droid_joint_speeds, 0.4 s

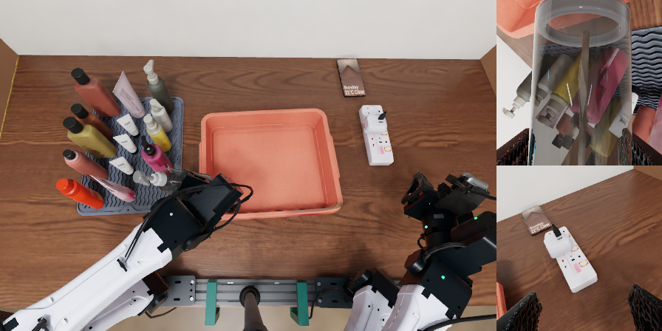R joints -43 33 27 -19 -25 0, 232 -374 243, 88 -28 -38, -36 -92 -14, 58. L joints -47 66 49 -55 -44 75, 243 173 186, 65 33 -69, -74 47 -48, 54. Camera 53 30 802, 36 -1 -93, 1 -100 2

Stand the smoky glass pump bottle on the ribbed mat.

[0.00, 0.00, 0.00, 0.00, 0.00, 0.00, 0.37, 0.56, 0.33, -0.66, 0.99, -0.29, 1.04, 0.86]
